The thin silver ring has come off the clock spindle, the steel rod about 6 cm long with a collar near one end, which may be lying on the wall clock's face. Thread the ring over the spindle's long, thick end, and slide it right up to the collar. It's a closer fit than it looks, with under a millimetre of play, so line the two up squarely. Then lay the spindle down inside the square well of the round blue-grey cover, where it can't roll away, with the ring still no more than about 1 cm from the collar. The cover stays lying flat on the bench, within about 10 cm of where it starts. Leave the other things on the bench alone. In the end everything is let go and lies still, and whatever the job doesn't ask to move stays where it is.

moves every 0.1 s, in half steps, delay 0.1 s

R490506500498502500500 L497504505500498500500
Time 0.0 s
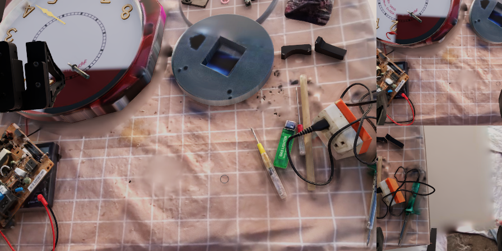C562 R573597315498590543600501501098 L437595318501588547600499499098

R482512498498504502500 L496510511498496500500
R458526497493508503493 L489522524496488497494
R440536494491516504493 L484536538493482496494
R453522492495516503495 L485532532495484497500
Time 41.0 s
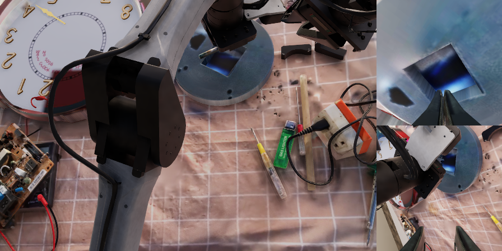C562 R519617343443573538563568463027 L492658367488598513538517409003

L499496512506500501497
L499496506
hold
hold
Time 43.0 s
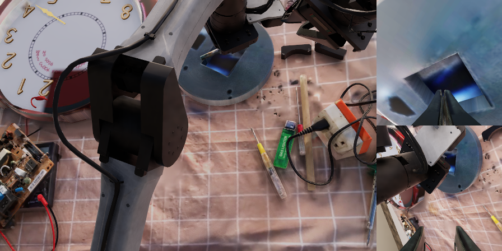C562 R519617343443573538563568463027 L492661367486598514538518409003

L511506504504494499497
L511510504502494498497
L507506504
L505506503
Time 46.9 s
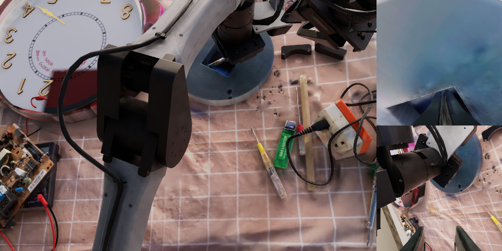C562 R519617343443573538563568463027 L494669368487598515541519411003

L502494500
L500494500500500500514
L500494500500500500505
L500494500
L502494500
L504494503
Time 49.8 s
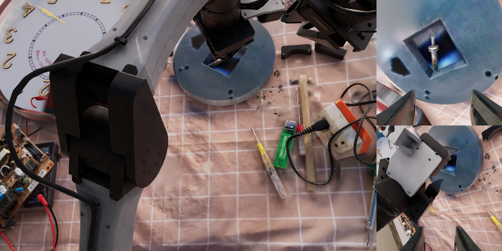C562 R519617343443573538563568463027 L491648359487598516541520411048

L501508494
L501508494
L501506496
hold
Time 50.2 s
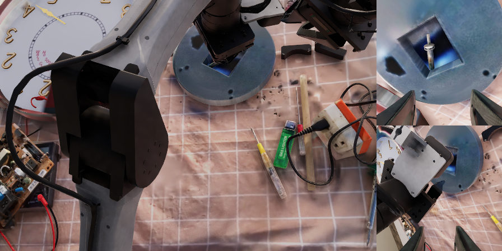C562 R519617343443573538563568463027 L491649358486598515540519411048

hold
L502496502
L502496502
hold
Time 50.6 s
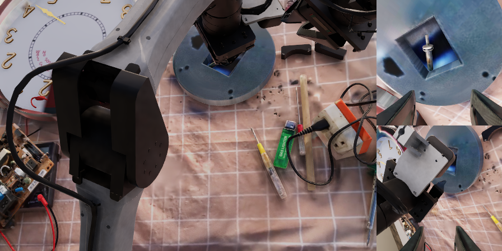C562 R519617343443573538563568463027 L491649358486598515541520411048

L500496500
L500496500
hold
hold
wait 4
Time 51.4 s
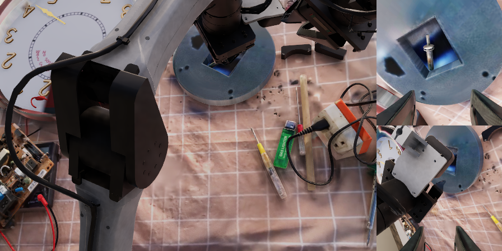C562 R519617343443573538563568463027 L491649358487598516541520411048

hold
hold
hold
hold
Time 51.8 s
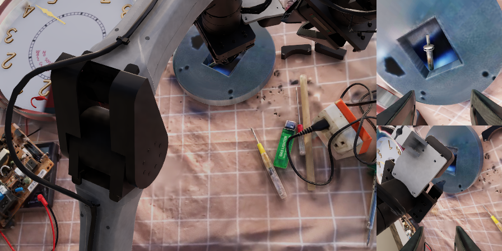C562 R519617343443573538563568463027 L491649358487598516541520411048

hold
hold
hold
hold
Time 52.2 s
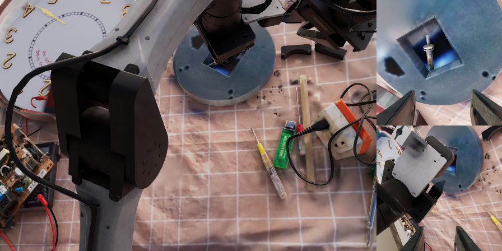C562 R519617343443573538563568463027 L491649358487598516541520411048

hold
hold
hold
hold
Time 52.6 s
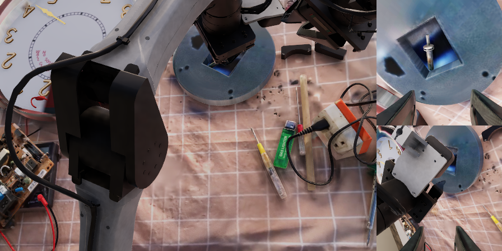C562 R519617343443573538563568463027 L491649358487598516541520411048

done
